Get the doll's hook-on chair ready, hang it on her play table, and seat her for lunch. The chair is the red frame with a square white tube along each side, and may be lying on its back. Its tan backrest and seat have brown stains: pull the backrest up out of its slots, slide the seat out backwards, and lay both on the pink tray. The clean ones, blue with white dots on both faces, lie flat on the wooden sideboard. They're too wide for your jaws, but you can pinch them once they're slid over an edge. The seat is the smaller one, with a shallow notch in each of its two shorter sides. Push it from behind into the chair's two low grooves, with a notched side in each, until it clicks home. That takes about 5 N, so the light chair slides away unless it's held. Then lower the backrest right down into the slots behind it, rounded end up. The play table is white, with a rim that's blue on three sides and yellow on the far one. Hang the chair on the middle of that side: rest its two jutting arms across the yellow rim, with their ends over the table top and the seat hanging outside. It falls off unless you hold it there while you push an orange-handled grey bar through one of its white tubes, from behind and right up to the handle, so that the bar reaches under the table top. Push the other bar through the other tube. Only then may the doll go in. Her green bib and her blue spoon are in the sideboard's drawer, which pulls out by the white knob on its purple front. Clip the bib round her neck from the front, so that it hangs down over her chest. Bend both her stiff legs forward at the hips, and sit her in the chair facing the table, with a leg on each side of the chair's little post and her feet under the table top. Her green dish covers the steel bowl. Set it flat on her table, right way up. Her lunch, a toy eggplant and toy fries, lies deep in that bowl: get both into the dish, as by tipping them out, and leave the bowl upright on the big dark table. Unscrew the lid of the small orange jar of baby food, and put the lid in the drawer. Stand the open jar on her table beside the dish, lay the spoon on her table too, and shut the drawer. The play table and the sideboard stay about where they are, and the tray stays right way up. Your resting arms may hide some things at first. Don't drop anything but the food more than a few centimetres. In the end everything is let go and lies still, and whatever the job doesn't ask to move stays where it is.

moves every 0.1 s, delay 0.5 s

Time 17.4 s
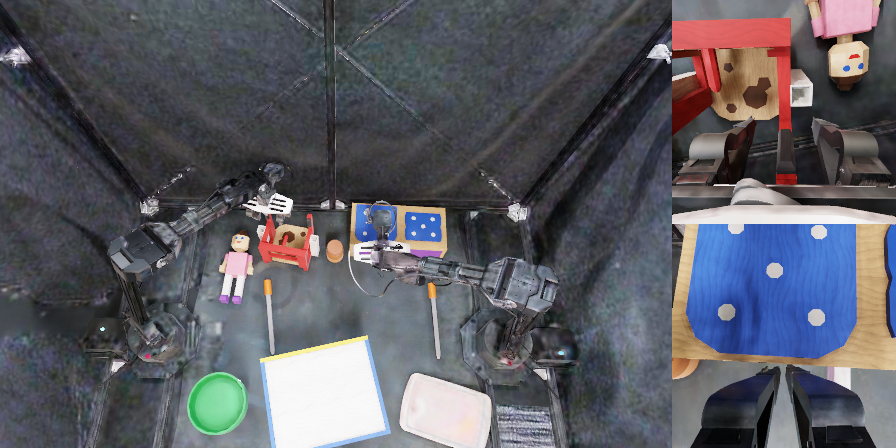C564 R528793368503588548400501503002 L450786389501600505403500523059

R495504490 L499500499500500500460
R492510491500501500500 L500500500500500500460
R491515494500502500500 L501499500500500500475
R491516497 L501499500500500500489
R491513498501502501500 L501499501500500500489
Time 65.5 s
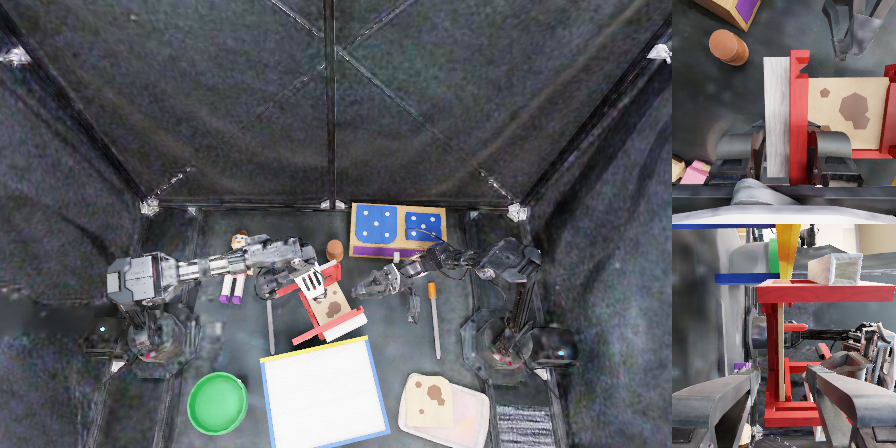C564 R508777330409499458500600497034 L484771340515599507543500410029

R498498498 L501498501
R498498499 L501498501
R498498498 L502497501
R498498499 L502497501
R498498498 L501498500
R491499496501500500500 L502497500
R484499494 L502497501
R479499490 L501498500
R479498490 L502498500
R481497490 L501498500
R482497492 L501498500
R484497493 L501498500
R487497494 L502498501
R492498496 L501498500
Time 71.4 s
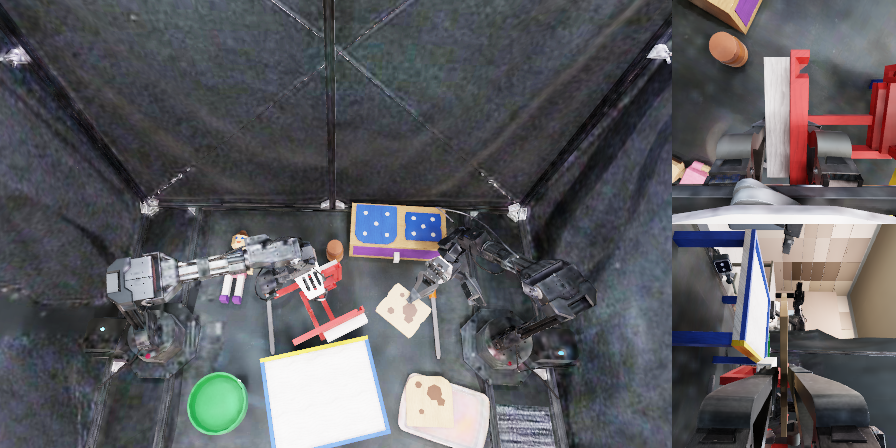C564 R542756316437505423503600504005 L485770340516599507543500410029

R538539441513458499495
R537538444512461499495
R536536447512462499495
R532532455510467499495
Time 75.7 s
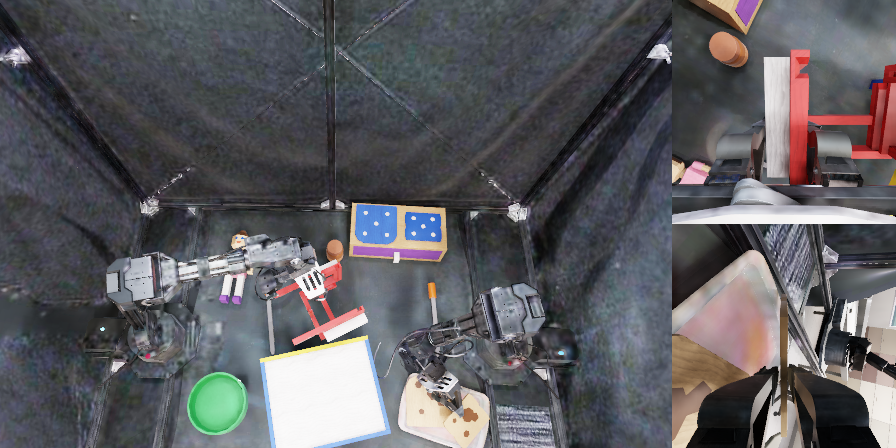C564 R575798257560543433472590533005 L485770340516598507543500410029

hold
hold
hold
hold
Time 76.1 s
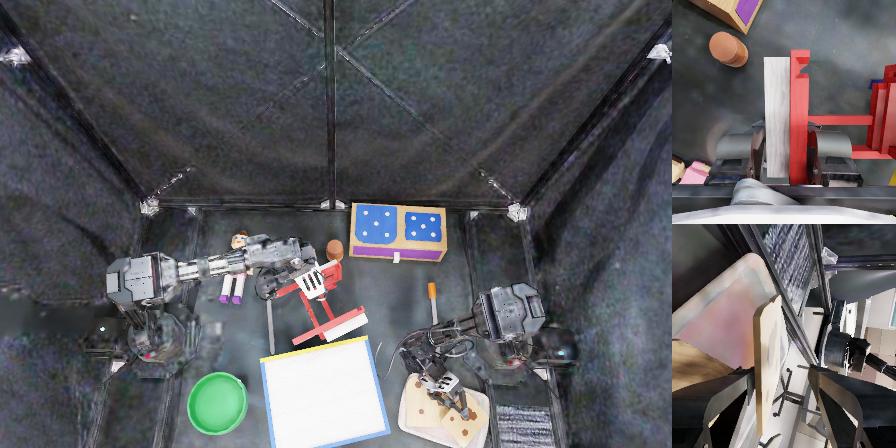C564 R576798257561543433472590532039 L485770340516598507543500410029

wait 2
R492500508
R485500516
R478495521
R476489522
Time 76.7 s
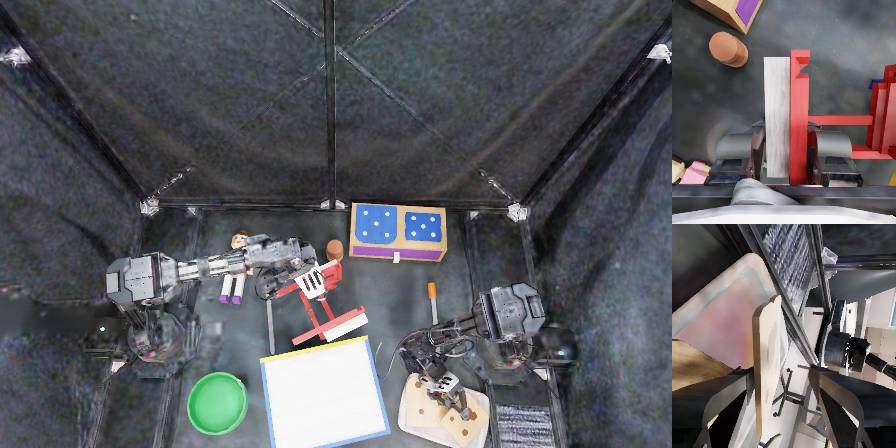C564 R576798257561543433472590533039 L485770340516598507543500410029

R479469524500499503500
R481452526501498505500
R479452541504495513500
R476460555507493519500
R473466564508492522506
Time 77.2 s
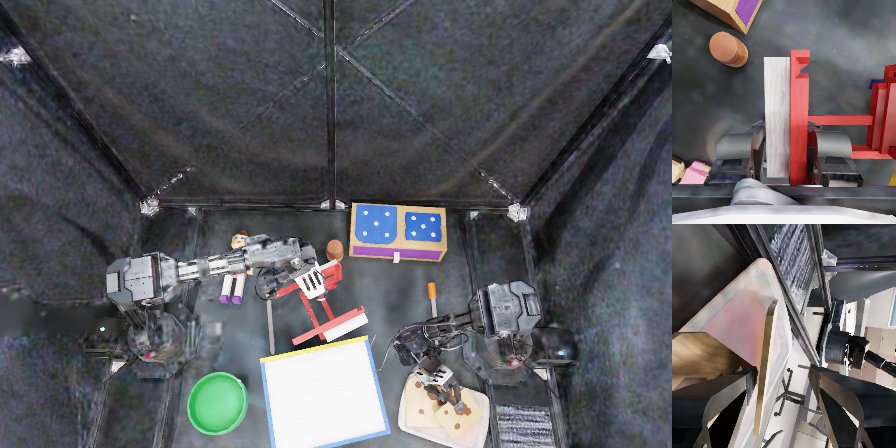C564 R572797262561543433473590533039 L485770340516598507543500410029

R473468567509492523506
R473468567509491523507
R473468568510491523500
R473468568510491523500
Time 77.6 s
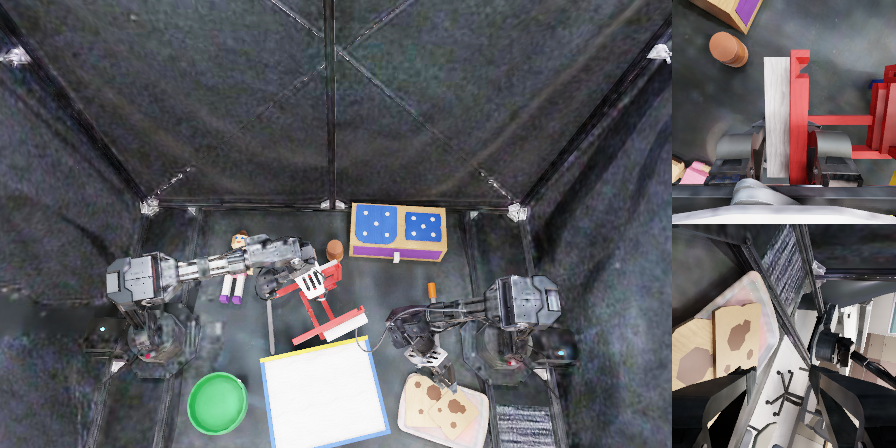C564 R566783273560549437464587534039 L485770340516598507543500410029

R473468569510491523500
R473473570511491522500
R473478571513491521500
R473488572514490518500
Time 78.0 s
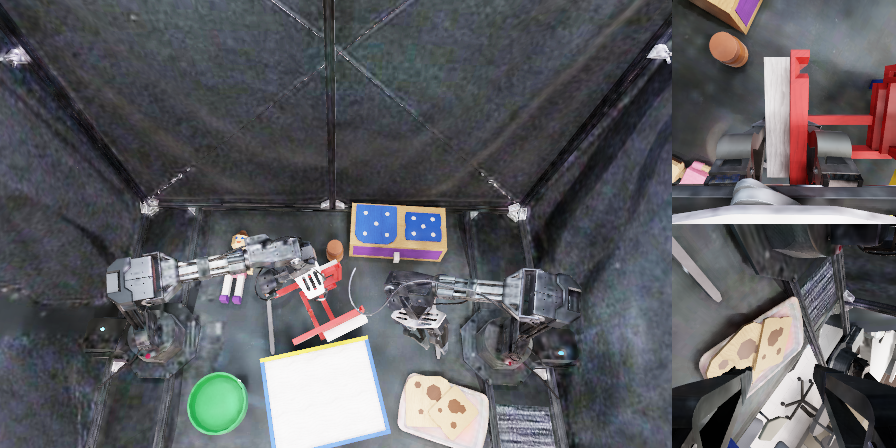C564 R558772296551569448440571536047 L485770340516598507543500410029

R472495572516489516500
R472505573518489513500
R472511575519488512500
R472515576520488511500
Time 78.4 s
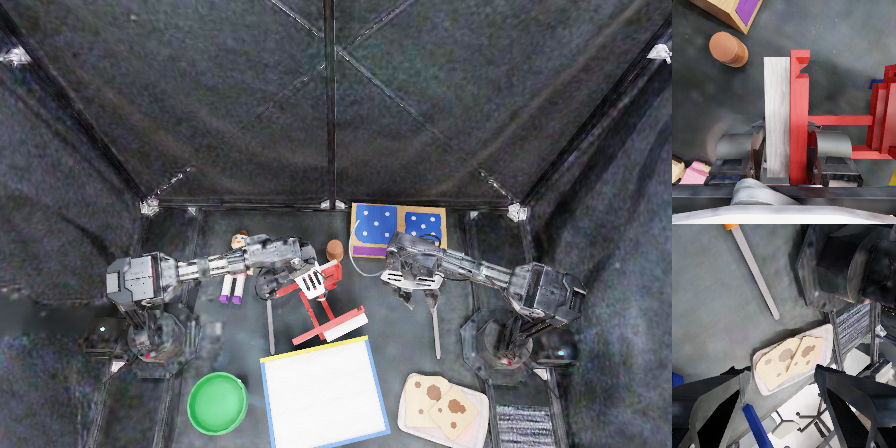C564 R550763319536585462420549535049 L485770340516598507543500410028

R472517577521488510500
R472517576521488510500
R472516575521487510500
R474512569520488509500
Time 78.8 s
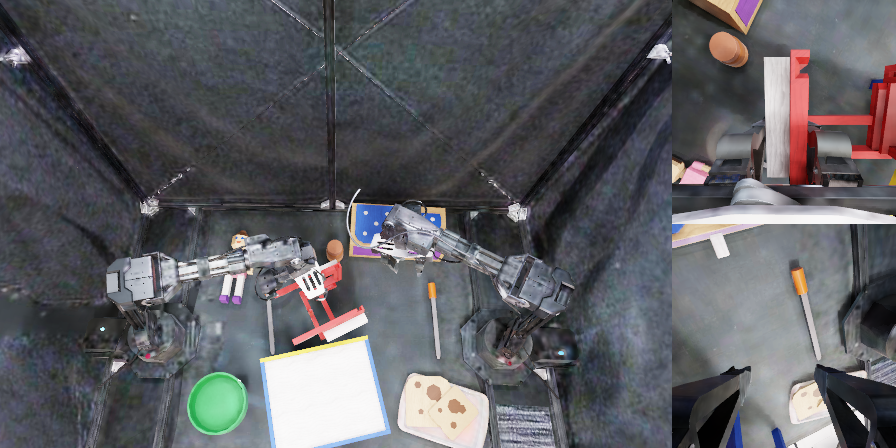C564 R542763343525595482409530530049 L485770340516598507543500410028

R477509563519489509500
R480506553516491508500
R483504545513492506500
R488503532510495505500
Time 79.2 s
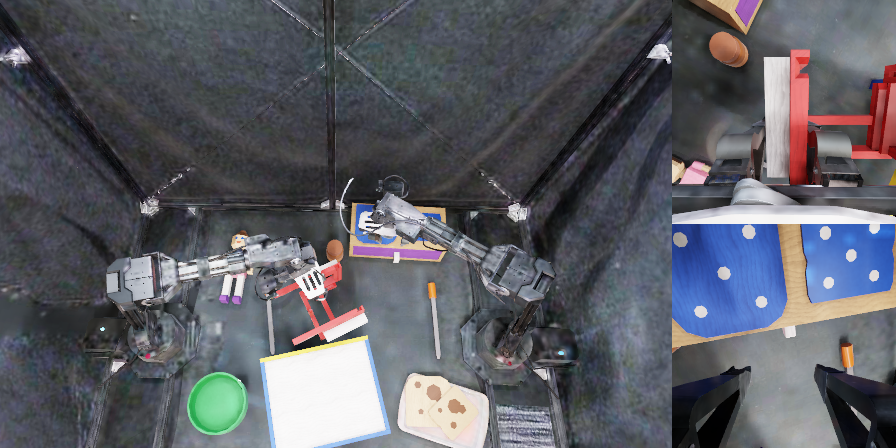C564 R534772367516598506403515522049 L485770340516598507543500410028

R491504521507497504500
R494503513505497503500
R498504509503498501500
R499500507503499501500
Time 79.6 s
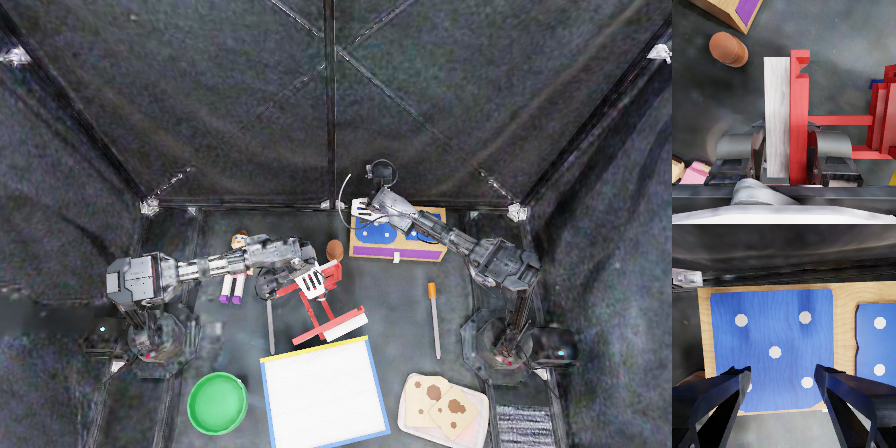C564 R528779385508597525401504513049 L485770340516598507543500410028

R499497507
R499495506503499501500
R498494506502499501500
R498493506502499501500
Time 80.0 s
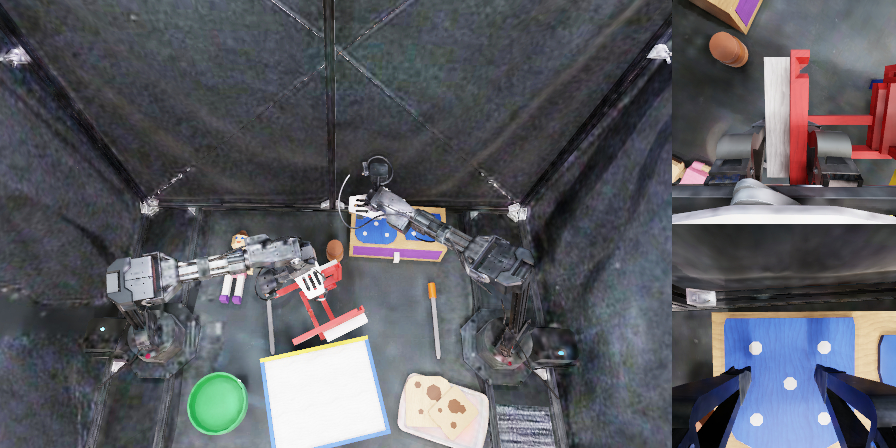C564 R526782391504595530400501510049 L485770340516598507543500410028

R497493506503498502500
R497492507503499502500
R497492506503498502500
R498491507503499502500
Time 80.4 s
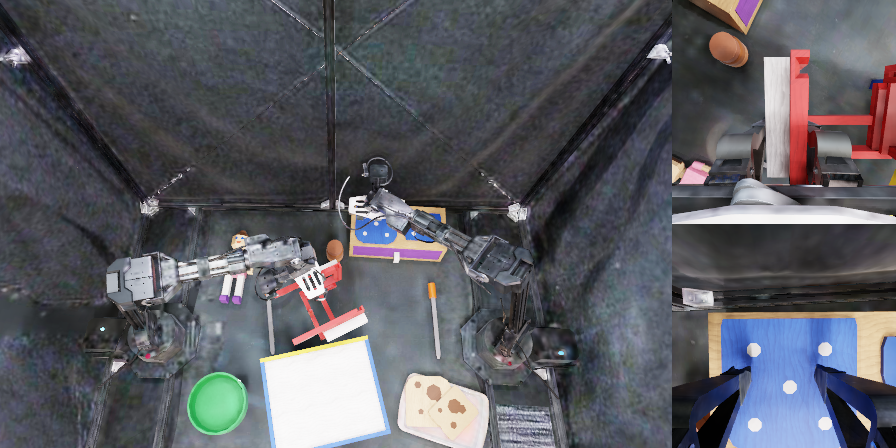C564 R526784391505595530400502510049 L485770340516598507543500410028

R499491507503499502500
R499491507503499502500
R498491506503499501500
R498491506502499502500
